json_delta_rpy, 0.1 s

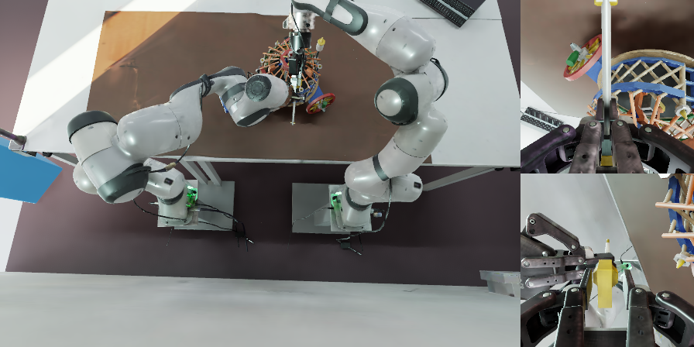R 361 -105 274, -73 1 -68, 62 -41 -67, 35. L 316 -102 237, 42 -39 -82, 29 91 -29, 8. Camera -219 11 1142, 25 1 -97, 3 -100 0

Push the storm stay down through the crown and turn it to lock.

{"right": {"position": {"x": 0.2, "y": 0.0, "z": -0.4}}, "left": {"grip": 0.00}}
